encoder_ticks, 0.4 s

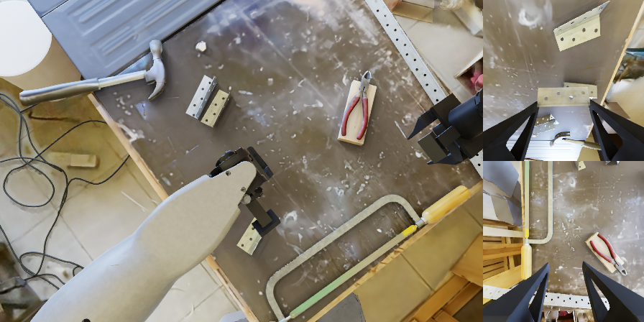R joints -57 -65 79 96 -11 -4 69, 508 -280 142, -15 40 -90, 94 33 -1, 54. L joints 57 37 -84 -95 -35 -6 78, 540 70 81, 9 3 -100, -38 92 0, 83. Camera 436 85 914, 17 -5 -98, -26 -97 0
1395,1311,2944,3139,1918,2006,2838,54,2700,2467,1091,966,1651,1979,2932,83

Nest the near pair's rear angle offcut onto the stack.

1396,1312,2945,3139,1919,2004,2839,54,2707,2509,1075,967,1638,1882,2895,78
